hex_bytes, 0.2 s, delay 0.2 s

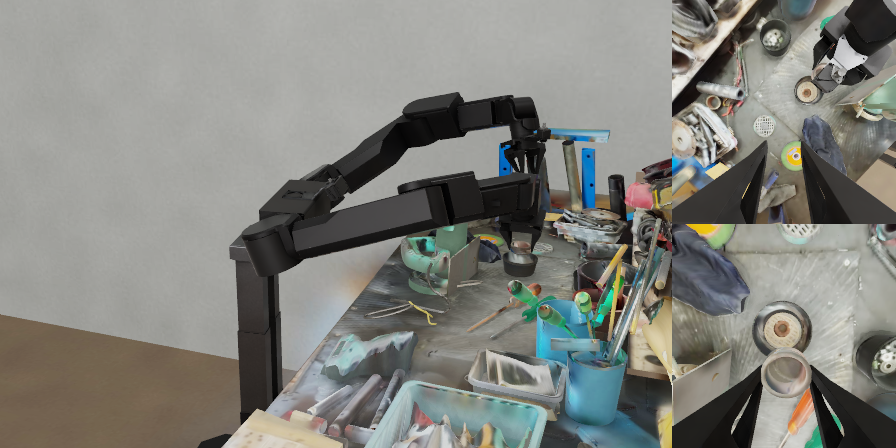R 447 715 1802, 10 97 23, 94 -1 -35, 49. L 489 582 1959, 14 92 -36, -93 -1 -36, 38. Base. Camera 800, 0 34 94, 100 0 0

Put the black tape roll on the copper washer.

8567E785580F7F47DF8D1800800800800800800A00800800800
